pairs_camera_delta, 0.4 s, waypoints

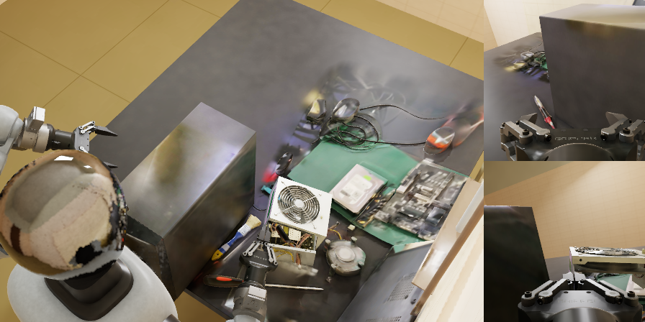R 62 161 1440, 21 -78 59, 95 30 5, 2. L -330 -27 1526, 87 17 46, 12 84 -54, 100. Camera 1473, 0 -59 -81

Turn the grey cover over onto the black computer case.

R: position x=+22 y=-67 z=-79 rotation rx=+6.1 ry=-20.3 rz=+12.2 grip=-2 | L: position x=+82 y=-79 z=-96 rotation rx=-10.6 ry=+25.3 rz=-3.7 grip=-22
